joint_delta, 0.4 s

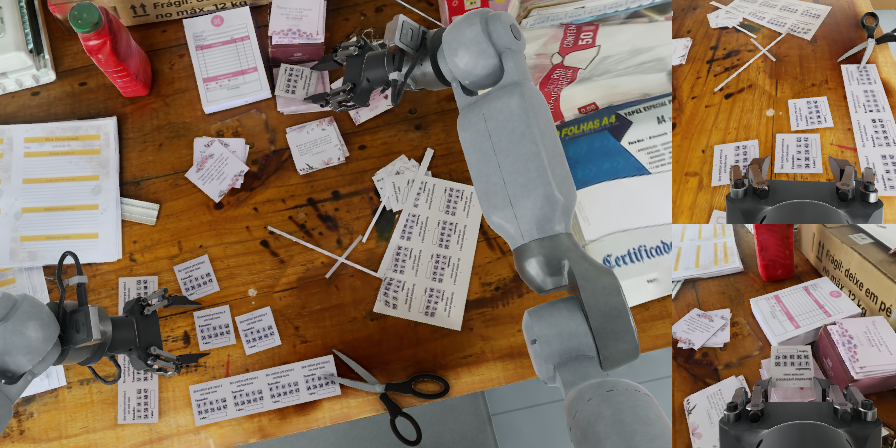R joints 155 -81 -156 53 -31 -16 -72, 652 -49 32, 27 66 -70, 92 -38 0, 48. L joints 17 -23 52 -96 -24 2 44, 336 176 19, 0 -65 -76, -100 1 0, 69. Camera 168 20 1200, 23 -5 -97, -21 -98 0

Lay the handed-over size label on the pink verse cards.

R498491516485482516502491 L509491505518504489489499
